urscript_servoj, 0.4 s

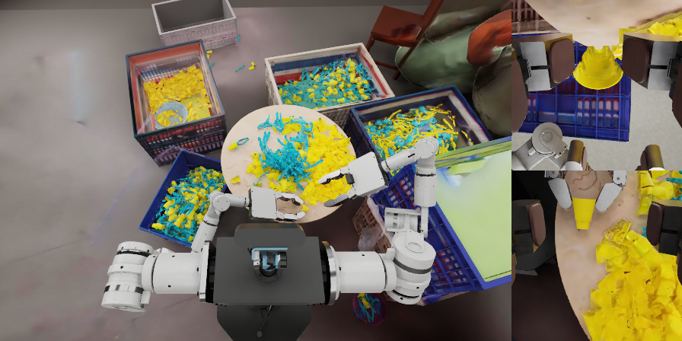R joints 143 -61 79 81 -99 118 -63, 387 -286 173, -5 64 -76, 100 8 0, 101. L joints -82 -113 125 -108 -32 78 -123, 357 -192 40, 2 -91 -40, 100 2 0, 37. Camera -102 27 1354, 46 1 -89, 0 -100 -1
servoj([2.4900, -1.0663, 1.3758, 1.4085, -1.7205, 2.0565, -1.1078]) # right
rq_move(1) # right
servoj([-1.4353, -1.9639, 2.1802, -1.8917, -0.5627, 1.3592, -2.1538]) # left
rq_move(161) # left

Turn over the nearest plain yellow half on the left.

rq_move(0) # right
servoj([-1.4593, -1.8716, 2.2360, -1.8648, -0.6152, 1.2615, -2.1878]) # left
rq_move(163) # left
